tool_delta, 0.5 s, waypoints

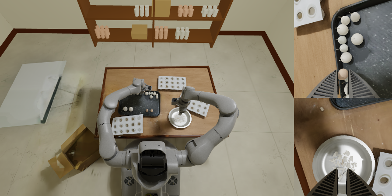R 276 1260 586, 1 100 -1, 25 0 97, 19. L -50 1305 850, 7 93 37, -18 38 -91, 22. Camera 1382, -1 86 51, 100 1 0

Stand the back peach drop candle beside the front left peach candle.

R500500500500500500502 L520647447500525562494
